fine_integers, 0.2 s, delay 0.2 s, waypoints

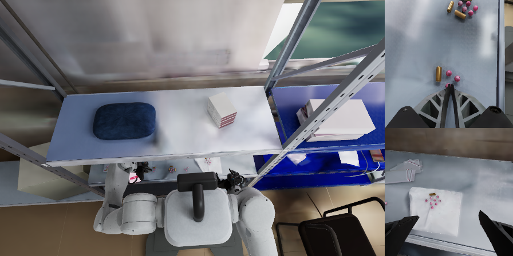R 249 -184 134, 80 16 -58, 19 -98 -1, 82. L 322 269 10, 9 -49 -87, -98 -18 0, 6. Camera -80 22 1329, 47 -3 -88, -6 -100 0
24942,-18366,13419,-26988,-2522,-13833,8220,32179,26870,1029,21117,-17624,5619,569

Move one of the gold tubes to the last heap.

24941,-18366,13419,-26988,-2522,-13833,8220,32138,26881,1055,21246,-17502,5646,1466
